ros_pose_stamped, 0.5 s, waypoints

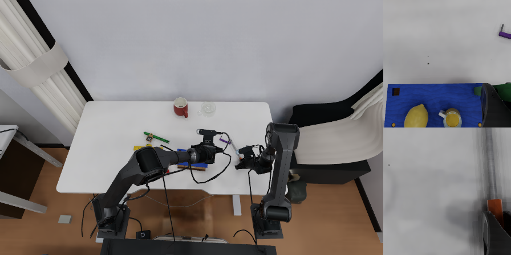R 310 -285 14, 47 19 -86, 38 -93 0, 11. L 322 -80 170, 57 -6 -82, -10 -99 0, 12. Camera -135 -16 1090, 52 1 -85, 1 -100 -1
right_pose: {position: {x: 0.3102, y: -0.2849, z: 0.0144}, orientation: {x: -0.947, y: -0.185, z: -0.259, w: 0.051}}
right_gripper: {position: 0.0111}
left_pose: {position: {x: 0.3216, y: -0.0802, z: 0.1701}, orientation: {x: 0.953, y: -0.048, z: 0.298, w: 0.016}}
left_gripper: {position: 0.0120}

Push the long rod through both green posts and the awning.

right_gripper: {position: 0.0000}
left_pose: {position: {x: 0.3219, y: -0.0779, z: 0.1510}, orientation: {x: 0.953, y: -0.048, z: 0.299, w: 0.013}}
left_gripper: {position: 0.0099}
